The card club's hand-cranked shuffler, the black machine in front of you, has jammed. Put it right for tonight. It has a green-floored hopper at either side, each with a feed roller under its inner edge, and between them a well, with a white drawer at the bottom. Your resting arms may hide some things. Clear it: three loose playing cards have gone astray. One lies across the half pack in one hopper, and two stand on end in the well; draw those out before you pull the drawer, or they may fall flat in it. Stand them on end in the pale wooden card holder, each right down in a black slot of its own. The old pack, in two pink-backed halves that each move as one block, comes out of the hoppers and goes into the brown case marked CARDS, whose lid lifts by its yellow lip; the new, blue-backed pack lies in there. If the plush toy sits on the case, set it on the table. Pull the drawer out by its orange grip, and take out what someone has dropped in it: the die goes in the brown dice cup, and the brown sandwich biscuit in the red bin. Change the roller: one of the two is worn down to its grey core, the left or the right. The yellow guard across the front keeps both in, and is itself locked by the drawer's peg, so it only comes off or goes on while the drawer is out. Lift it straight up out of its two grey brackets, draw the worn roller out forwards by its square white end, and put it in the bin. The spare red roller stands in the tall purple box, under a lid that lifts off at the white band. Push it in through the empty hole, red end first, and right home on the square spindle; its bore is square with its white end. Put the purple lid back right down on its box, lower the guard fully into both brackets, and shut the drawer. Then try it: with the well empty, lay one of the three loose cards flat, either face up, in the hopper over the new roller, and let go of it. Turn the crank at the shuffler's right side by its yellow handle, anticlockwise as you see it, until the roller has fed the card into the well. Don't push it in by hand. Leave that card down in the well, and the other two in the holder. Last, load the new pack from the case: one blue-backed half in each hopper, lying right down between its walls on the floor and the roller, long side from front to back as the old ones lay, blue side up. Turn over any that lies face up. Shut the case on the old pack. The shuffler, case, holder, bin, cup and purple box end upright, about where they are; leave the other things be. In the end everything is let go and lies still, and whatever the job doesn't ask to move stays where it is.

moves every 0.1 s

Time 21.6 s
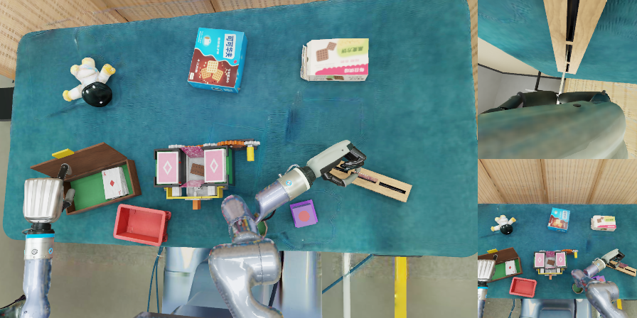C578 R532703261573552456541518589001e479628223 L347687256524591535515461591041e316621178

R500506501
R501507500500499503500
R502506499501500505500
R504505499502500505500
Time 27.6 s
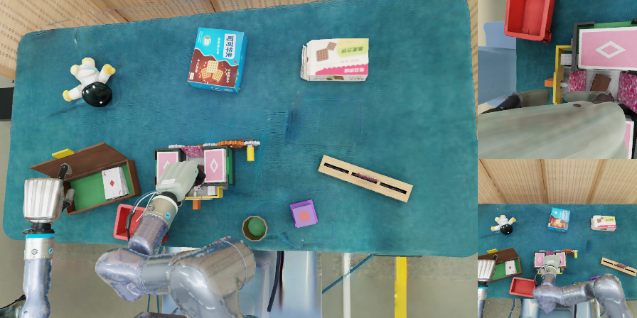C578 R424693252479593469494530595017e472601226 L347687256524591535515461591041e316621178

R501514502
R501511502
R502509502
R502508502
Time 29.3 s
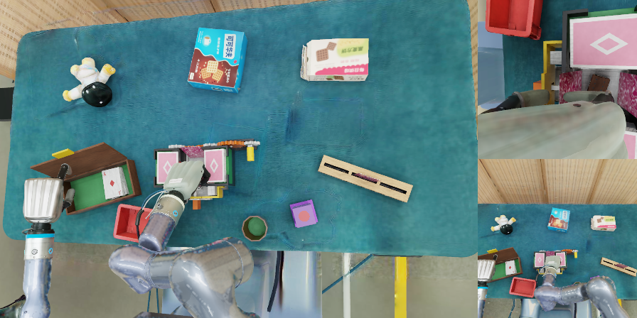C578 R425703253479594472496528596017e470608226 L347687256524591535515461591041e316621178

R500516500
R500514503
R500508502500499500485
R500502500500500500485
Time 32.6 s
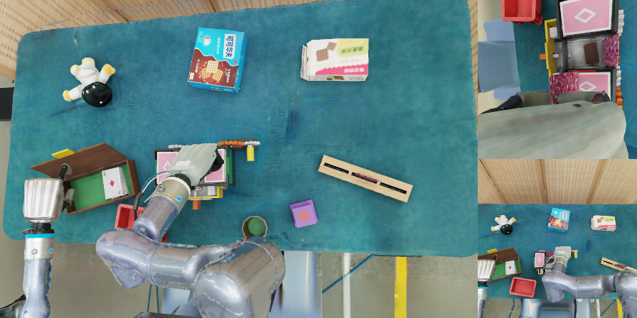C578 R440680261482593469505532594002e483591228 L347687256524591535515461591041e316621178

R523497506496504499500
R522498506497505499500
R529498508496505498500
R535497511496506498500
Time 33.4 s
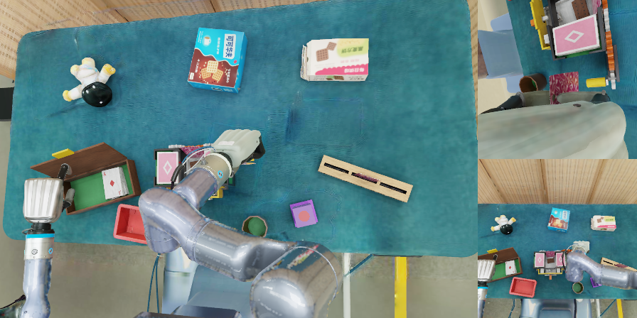C578 R462678266482591462517541590002e497588227 L347687256524591535515461591041e316621178

R524501505497504499500
R524503503497504499500
R530505503497505500500
R538505504497507500500
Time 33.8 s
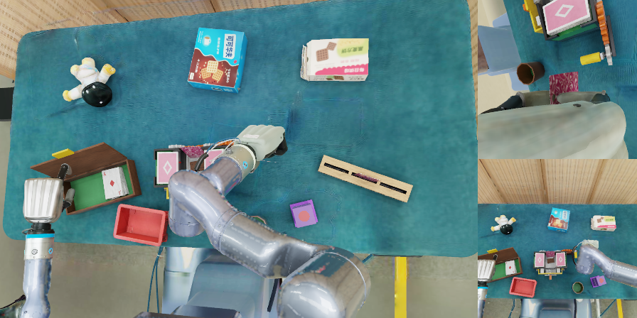C578 R475679268481589459524545586002e505588226 L347687256524591535515461591041e316621178

R526504503498505500500
R524506501498504500500
R529508501497504500500
R537509501497506499500
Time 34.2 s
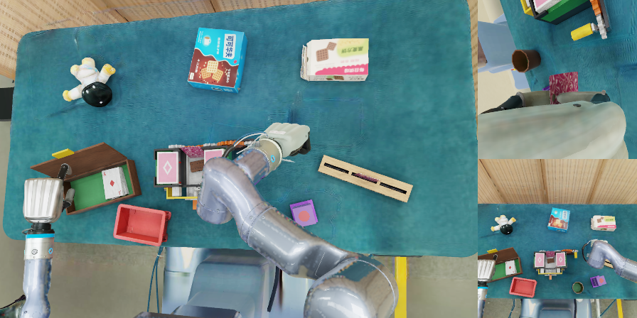C578 R485681269479588457528547584002e511589224 L347687256524591535515461591041e316621178

R525506501498505500500
R524508499498504500500
R529511499498504500500
R536512499498506500500
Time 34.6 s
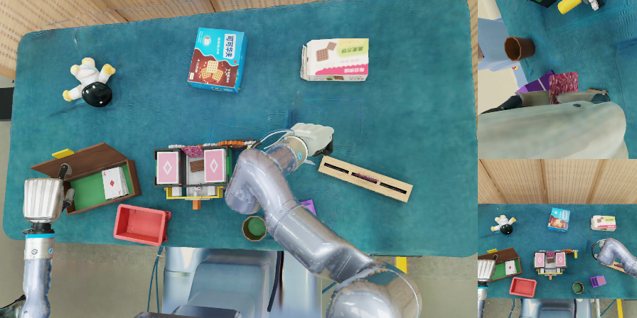C578 R499685269477587456534550580002e517591222 L347687256524591535515461591041e316621178

R525508499499504500500
R525509499499504500500
R527511499499504500500
R530511498499505499500
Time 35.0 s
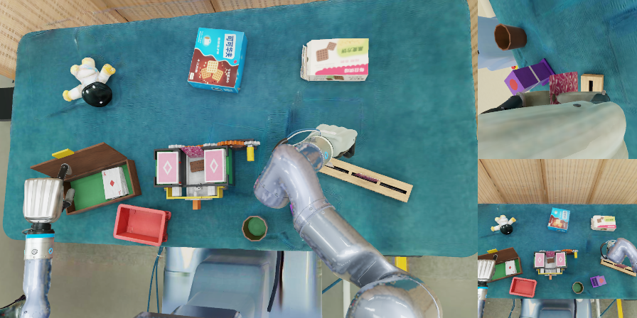C578 R509689268475586456538551577002e522592220 L347687256524591535515461591041e316621178

R523509499499504500500
R514506500
R507509499
R505512499
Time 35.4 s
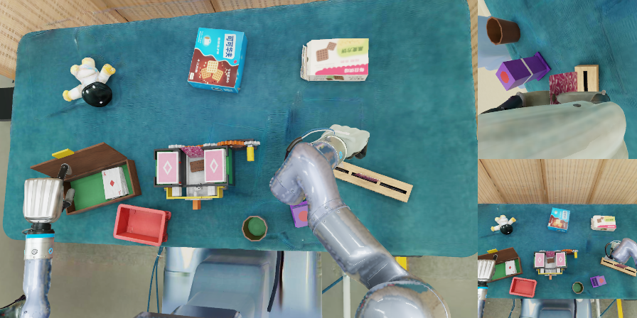C578 R515692268473586456540551576002e524594219 L347687256524591535515461591040e316621178

R506512498
R504510499499501500500
R503509500
R503508499
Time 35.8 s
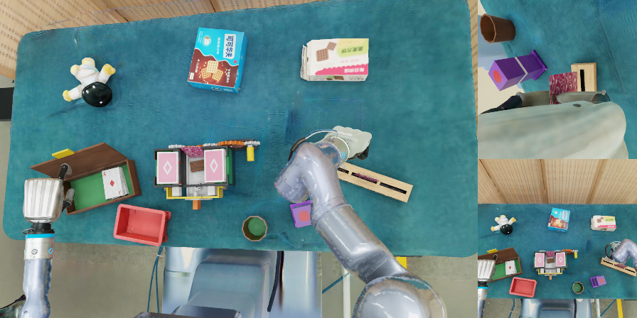C578 R516695268473586456541552575002e524597219 L347687256524591535515461591040e316621178

R503508499
R504508499
R503507499
R502504499
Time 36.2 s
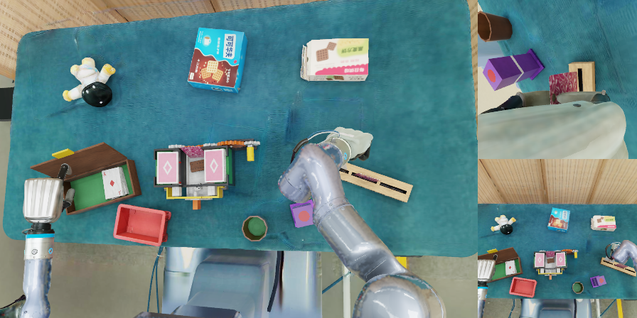C578 R517697268473585456541552575002e525598219 L347687256524591535515461591040e316621178

R501502499
R500502499
R500502499
hold
hold
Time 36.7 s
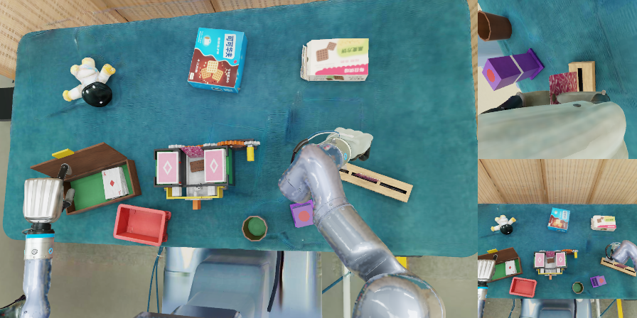C578 R517698268473585455541552575002e525598219 L347687256524591535515461591040e316621178

hold
R501502499502501498500
R503504497504501496500
R502506496502499497500
R501507499
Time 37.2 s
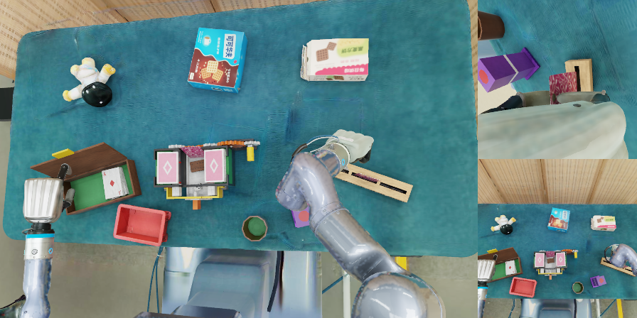C578 R518700267476588459543548576002e525599219 L347687256524591535515461591040e316621178

R500507500
R500506500
R500505500
R500506500
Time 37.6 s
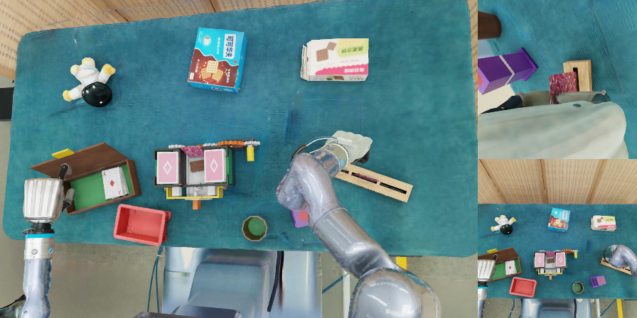C578 R518702267476588459543548576001e525601219 L347687256524591535515461591040e316621178

R501506499501500503500
R503506499502500505500
R504505499502500506500
R503504500502500506500
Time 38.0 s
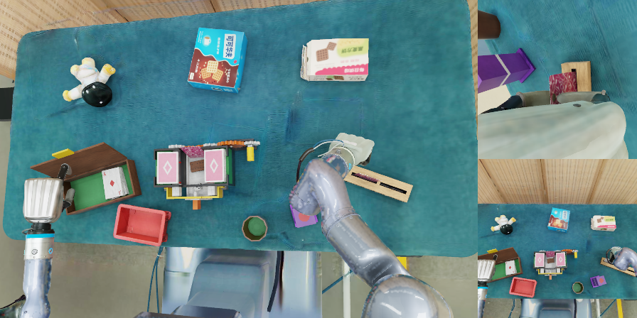C578 R519705267469587461540549577001e529602216 L347687256524591535515461591040e316621178

R503504500502500506500
R503505499503500506500
R504505499503500506500
R504504499503499506500
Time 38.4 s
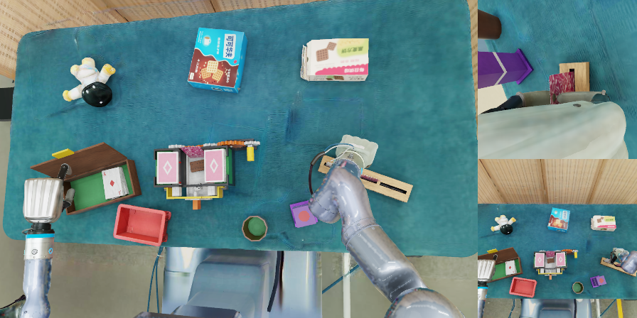C578 R521707266462585464536549579001e533602213 L347687256524591535515461591040e316621178

R500500500500500500500
R500500500500500500500
hold
R502499499
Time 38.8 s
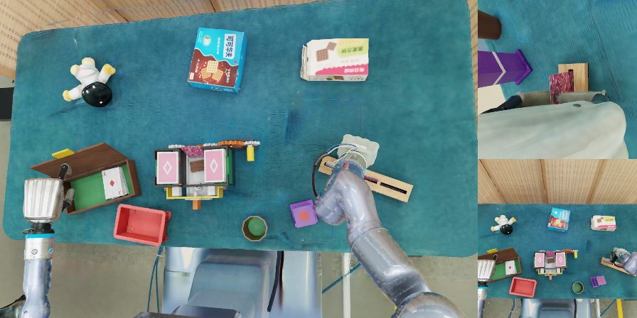C578 R521708267461585465535549580001e534602212 L347687256524591535515461591040e316621178

R500498499
hold
hold
hold
R500499500500500500529
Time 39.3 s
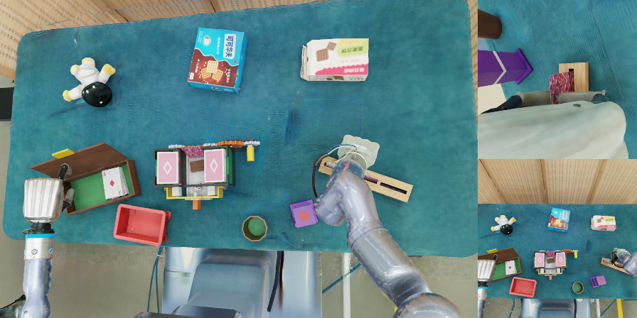C578 R521707266461585465535549580005e535602212 L347687256524591535515461591040e316621178

R500499500500500500529
R500499500500500500518
R500500500500500500505
hold
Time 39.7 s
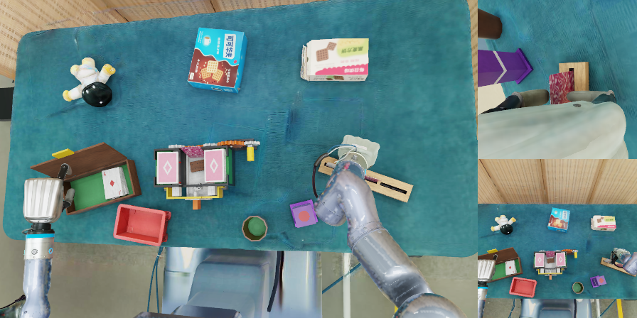C578 R521707266461585465535549580023e535601211 L347687256524591535515461591040e316621178

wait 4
R502484502
R504468503
R489471507502498500494
R471484506502496500494
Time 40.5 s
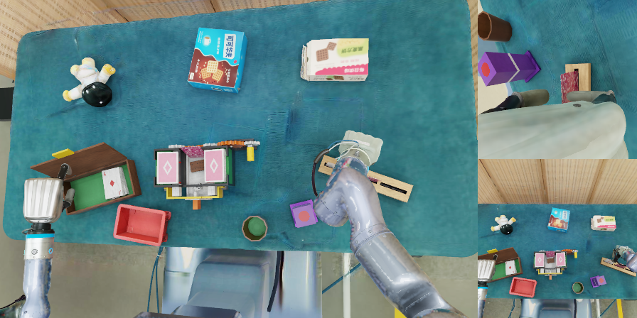C578 R518698267462585465534548581023e534596211 L347687256524591535515461591040e316621178

R467490504502494500500
R470494505502494499500
R468498505502494498500
R463500505503493499500
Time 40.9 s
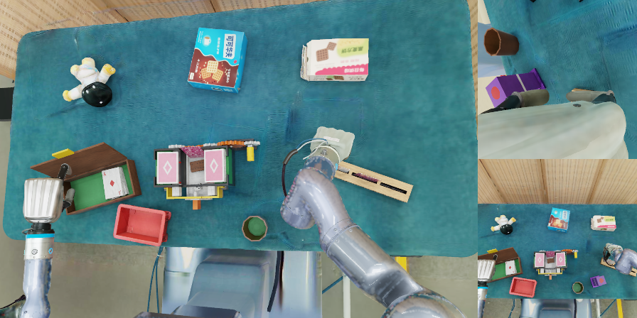C578 R504696270465587465528545585022e529595216 L347687256524591535515461591040e316621178

R475500503502495499500
R477500503501495499500
R471499504502495499500
R463499505503494499500
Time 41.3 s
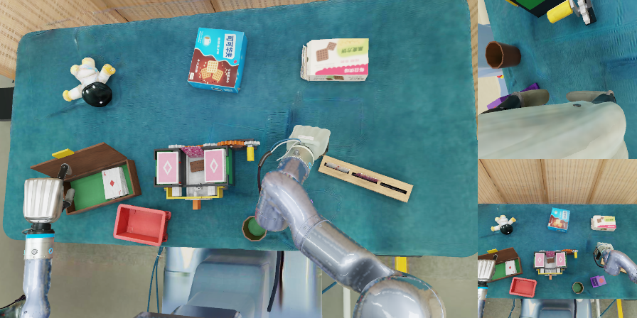C578 R493695271468588465523543588022e523597220 L347687256524591535515461591040e316621178

R476500503502495499500
R475500503501495499500
R470500505502495499500
R462499506503493500500
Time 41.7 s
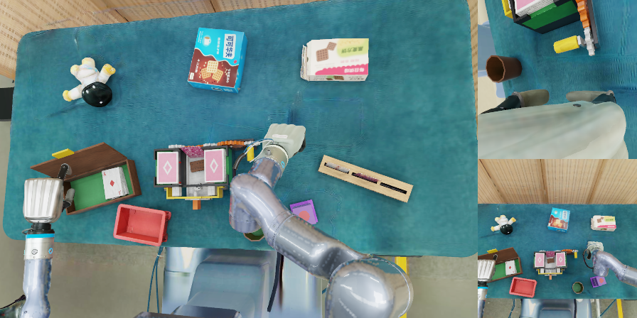C578 R482696272471589465517541590022e517598223 L347687256524591535515461591040e316621178

R477499504502496499500
R476499504502496499500
R470499506502495499500
R463499506502493500500
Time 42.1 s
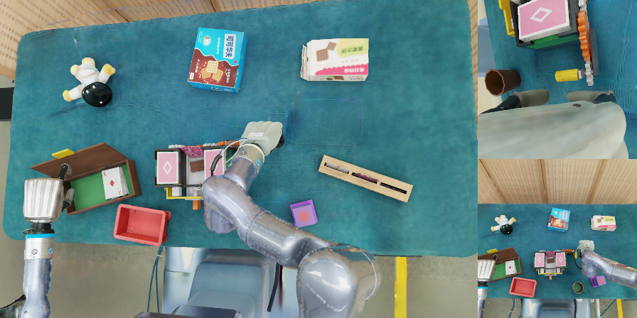C578 R469695275475591465510538592022e508600227 L347687256524591535515461591040e316621178

R476499504502496500500
R476499504502496499500
R470499506503495499500
R462500505503493500500
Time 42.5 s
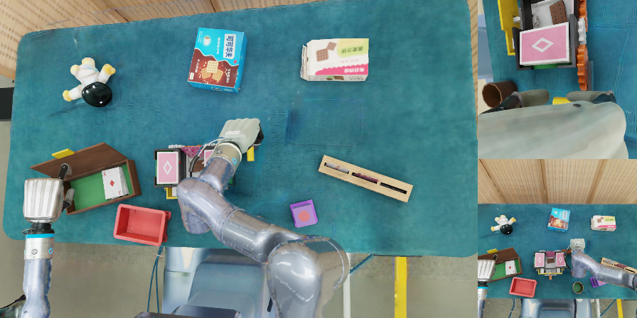C578 R457695277478592467504535594022e499602229 L347687256524591535515461591040e316621178

R475500503502496500500
R475499503502496499500
R470499506502495499500
R463499504502493500500
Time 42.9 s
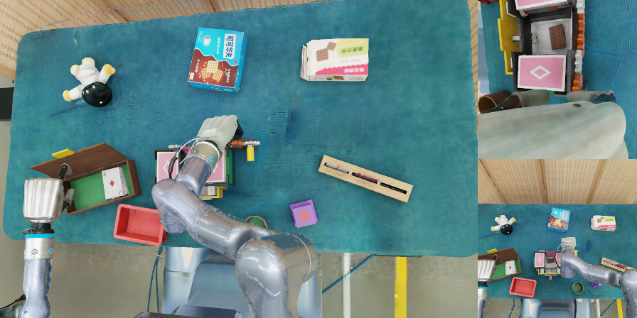C578 R445694279482593468497532595022e490604229 L347687256524591535515461591040e316621178

R475500503502496500500
R474500503502496500495
R471499505502496499495
R470500503502495500500
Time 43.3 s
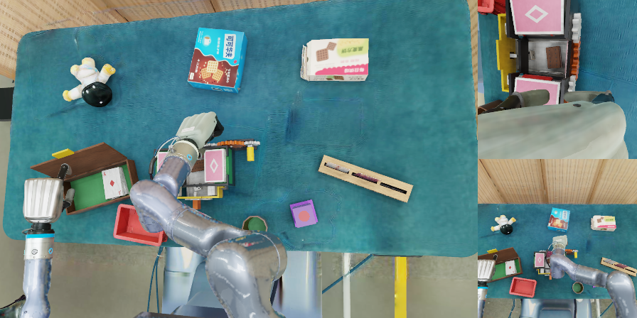C578 R434694280484594470492529595017e481605228 L347687256524591535515461591040e316621178

R476501501501496500500
R485500501
R489505500501498500500
R493509499
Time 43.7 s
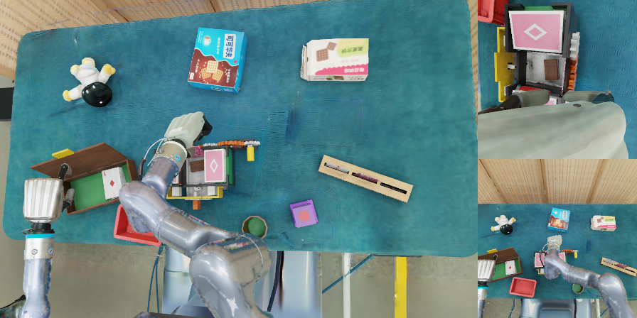C578 R428696280486594470488528595017e476607227 L347687256524591535515461591040e316621178

R494510499
R495507501
R495506500
R496506500501499500500
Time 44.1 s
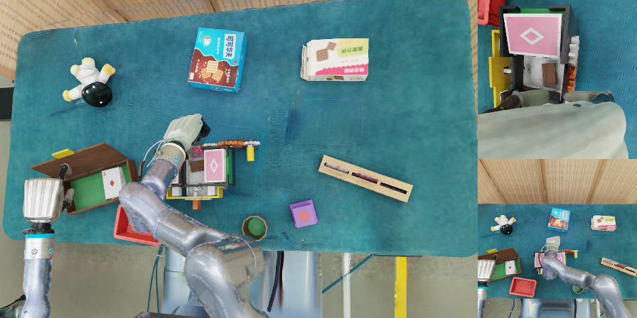C578 R426699280486594470488528595017e473609227 L347687256524591535515461591040e316621178

R496506500
R496506501
R497504501
hold
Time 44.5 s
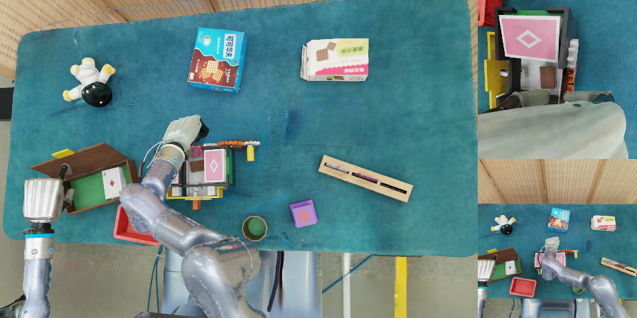C578 R425701280486595471487528595017e472611226 L347687256524591535515461591040e316621178

hold
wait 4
R500506500505499500500
R499513499509499500500
R501517496505498499500
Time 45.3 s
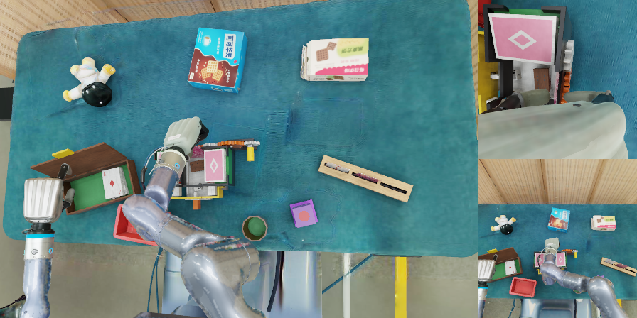C578 R424704280485596478487520597017e471613225 L347687256524591535515461591040e316621178

R502516498
R501509500500500500485
R501503499500500500485
hold
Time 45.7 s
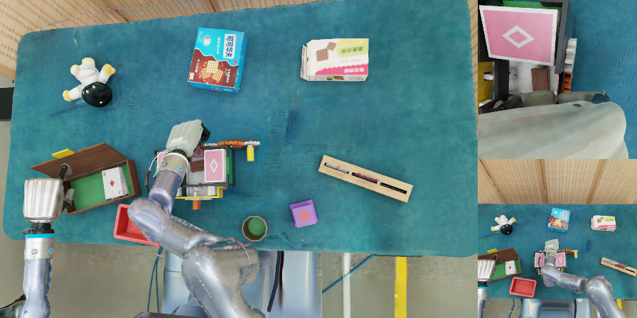C578 R424707280486597478486520597000e471615225 L347687256524591535515461591040e316621178

hold
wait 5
R500491500
R500482499
R499472499
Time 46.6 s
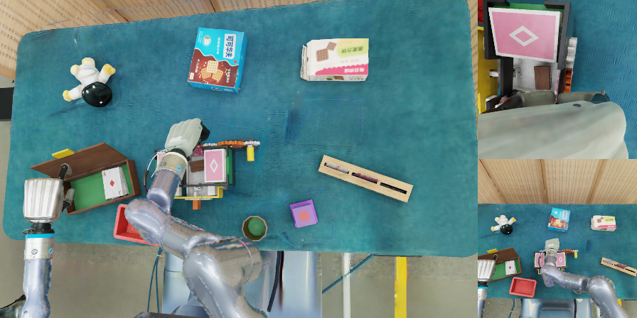C578 R425702280486597479486519597000e473612226 L347687256524591535515461591040e316621178

R498467498
R499464498
R499464496
R498470497
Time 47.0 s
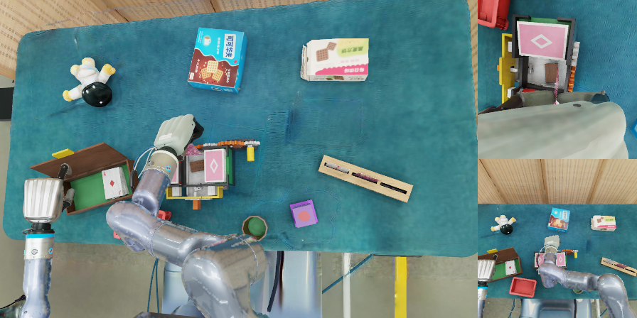C578 R425688279486597479486519597000e475603227 L347687256524591535515461591040e316621178

R498476498
R498488497
R498496499
R498501498
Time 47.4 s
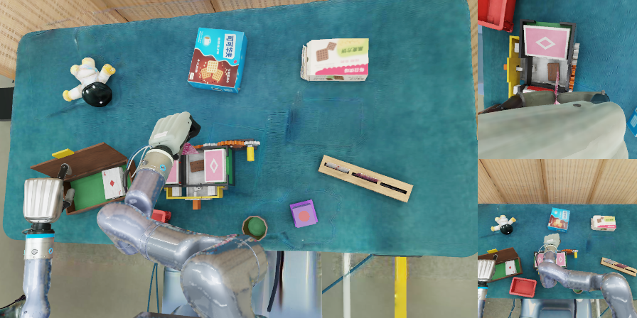C578 R425683279486597479486519597000e476599228 L347687256524591535515461591040e316621178

R498500498
R498500498
R498500498
R498500499
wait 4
R512498508503502501500 L511501502498505503510
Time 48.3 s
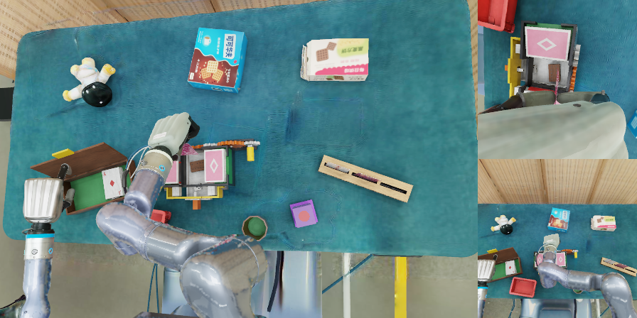C578 R425683279485597479486519597000e477599228 L348687257523591534516462591041e316620179

R525495516506505502500 L522502504496510505510
R524496515505504500500 L519501504497509503505
R524496514505503500500 L516501503497508504508
R527495516507504502500 L520502503496509505508
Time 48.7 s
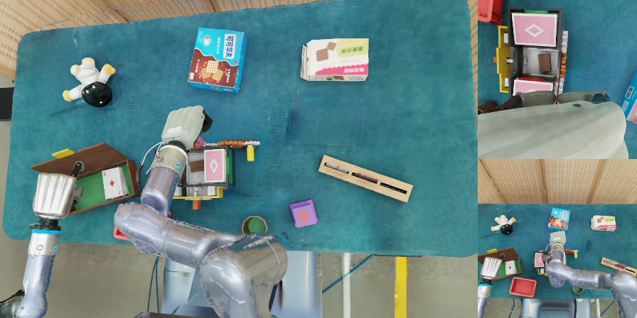C578 R434681284482597488491511599000e483599229 L356687258521594527530467590046e316617183

R534493521508505501500 L524502504495511505505
R523496513505503500500 L514501502497507503500
R523496512505503500500 L514501502497507503508
R527495515506503501500 L519502503496509505508
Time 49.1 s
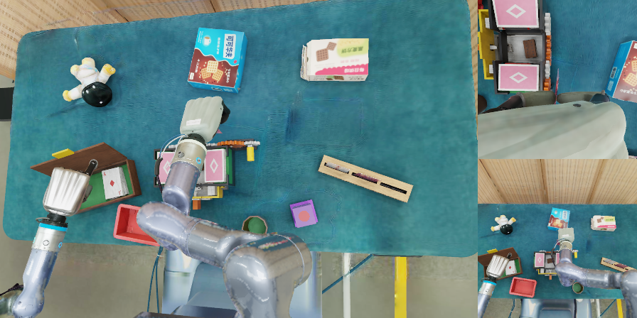C578 R444679290479598497497502600000e490598229 L363688259518596520543474587051e317614189

R535493519507505500500 L524501504496511505505
R523495512505503500500 L515501502497507503500
R522496511505502499500 L514501502497507504507
R528495514506503500500 L519502503496509505507
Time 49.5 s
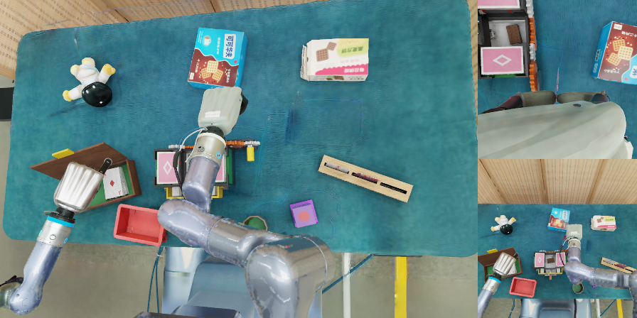C578 R455677296479598506501494600000e496598229 L370688261513598513555481582054e319610195

R535493517507504500500 L524501503496511505505
R524495511505503499500 L515501502497507503500
R523496509504502499500 L515501502497507503508
R528495512506502499500 L519502503496509505508
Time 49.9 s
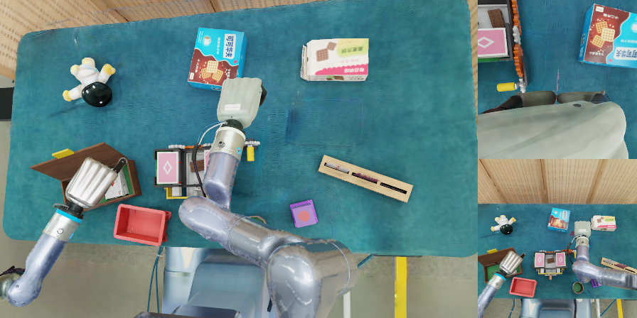C578 R465675301479597514505487599000e503599228 L378689262509599507565489575058e322606201

R537493515507504498500 L523501504496511505506
R523495509504502499500 L515500502497507503500
R523495508504502499500 L514500503497507504508
R529494509505502498500 L518502504496509505508
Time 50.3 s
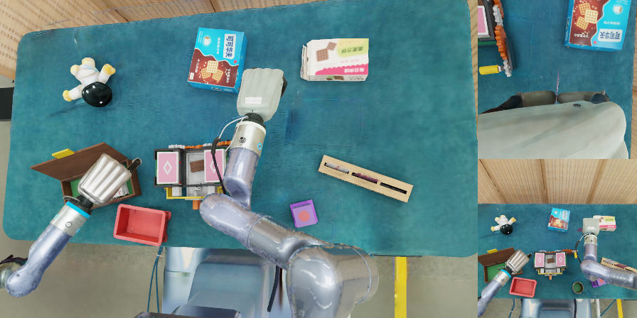C578 R476672305482596522509479597000e508599227 L386689263503600501575497567063e326601207

R537493511506502497500 L523501504496511506505
R523496507504501498500 L513501503498507504500
R523496505503501498500 L514500503497507503508
R529493507504501497500 L518502504496509505508
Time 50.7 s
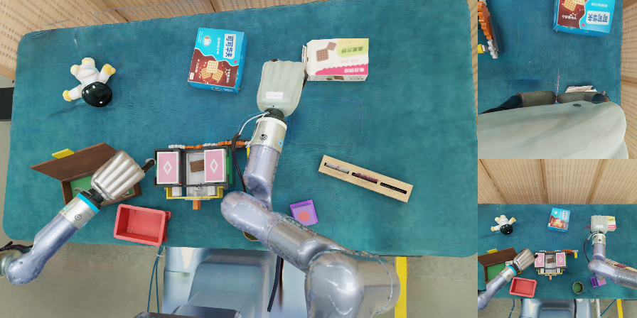C578 R487670309485595528510473596000e514599225 L393690264497600496582505557067e331596212

R538492509505502496500 L523500505497511506505
R524496506504501497500 L514500504498507504500
R526495504503501496500 L513501504497506504508
R531493504504501495500 L518503504496509505508
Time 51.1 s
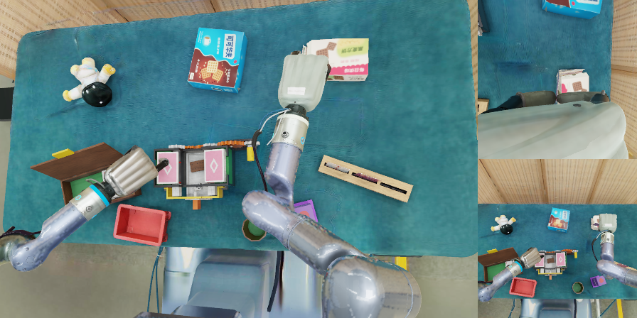C578 R499667311490594534510467594000e519598223 L400690266489599492588513546071e337592217

R538491505504501494500 L523502504496511505506
R525495503503500496500 L514502503497507503500
R526494501503500496500 L509509502498504502505
R531494500502500494500 L507518501499504502500
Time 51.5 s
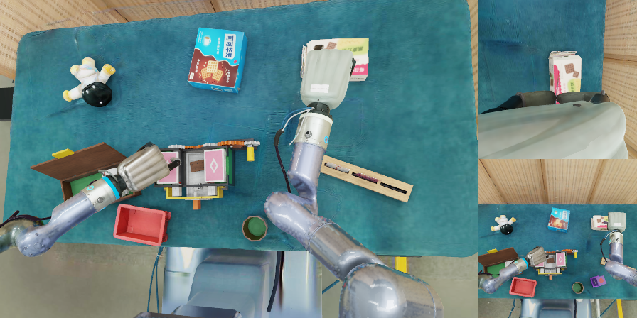C578 R510665312496593538507463592000e523597220 L406693267484598490591519537073e342591221

R538493500503501493500 L510521500499505502500
R524495500502500496500 L506514499499503502500
R525497496501500496500 L503505500
R531497493501500496500
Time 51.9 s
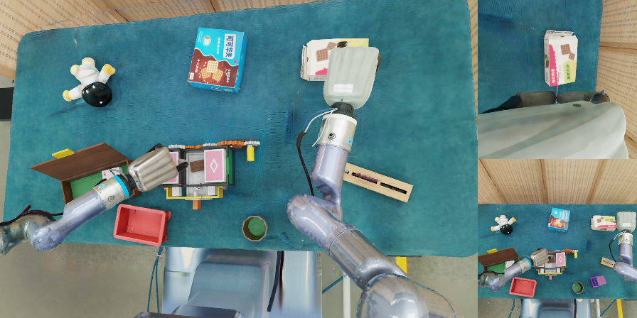C578 R522662311502591540505460591000e528596217 L408697267482598490592521533074e345595222

R538499490501501495500
R524500493500500496500
R521503489
R526505484499500500500
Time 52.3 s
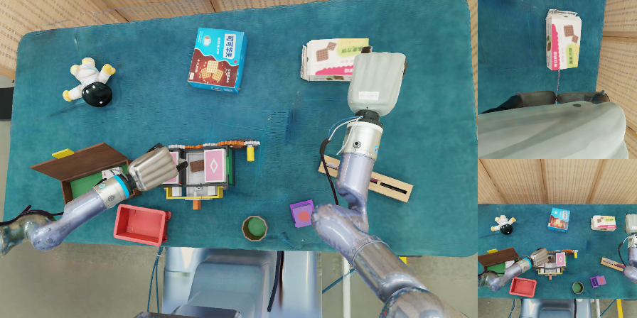C578 R531662308505591541504459591000e532595213 L408697267482598490592521533074e345595222

R534507480
R521504487498501499500
R516507483497501501500
R517510476497501504500
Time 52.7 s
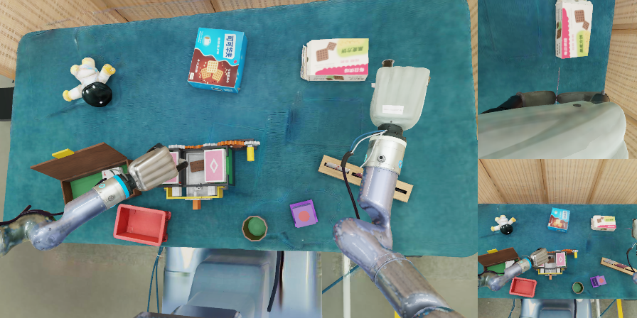C578 R542665300504592538506462592000e538593207 L408698267482598490592521533074e345595222

R524514471496502503500
R515509482497501501500
R510510481496501503500
R510513474496501506500
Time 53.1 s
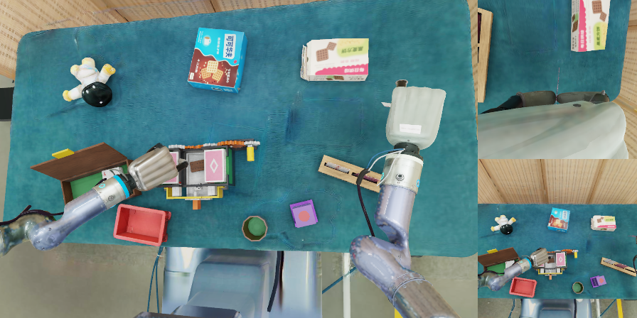C578 R547670291500594534510467594000e542592202 L408698267482598490592521533074e345595222

R515517468495502506500
R510512478496501504500
R507512479496501504500
R507515473495502506500
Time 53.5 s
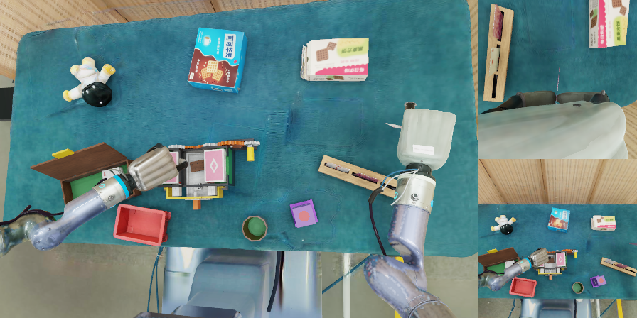C578 R551675281493596528515473595000e545590197 L408698267482598490592521533074e345595222

R509519468494502507500
R507512479496501505500
R506512478496501504500
R507514473495501506500
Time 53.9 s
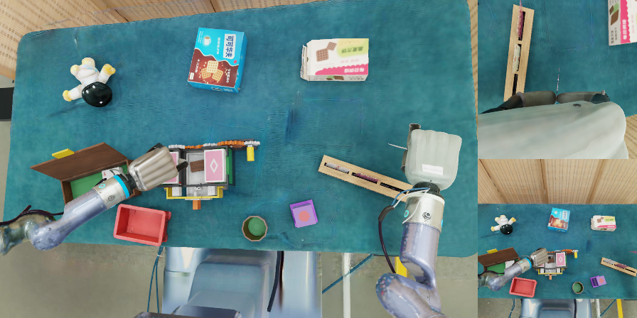C578 R554681271484596522519481596000e547589192 L408698267482598490592521533074e345595222

R509519467493502508500
R507512478496501504500
R507512479496501504500
R506515476496502506500
